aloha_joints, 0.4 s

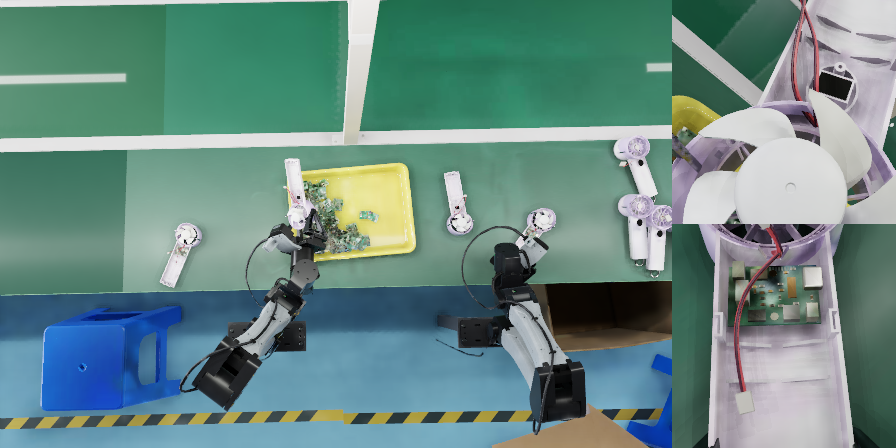R joints 6 57 11 -11 32 37, 217 -375 21, 53 -47 -71, -66 -75 1, 40. L joints -37 66 11 39 -33 -55, 302 199 129, 97 -4 -23, 14 -70 70, 63. Camera 99 128 1475, 14 -1 -99, -2 -100 0
[-0.641, 1.147, 0.192, 0.679, -0.581, -0.956, 0.64, 0.112, 0.988, 0.191, -0.189, 0.561, 0.654, 0.41]

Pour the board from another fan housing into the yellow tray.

[-0.299, 0.842, 0.118, 0.340, -0.231, -0.662, 0.51, 0.114, 0.863, 0.334, -0.463, 0.552, 0.659, 0.26]
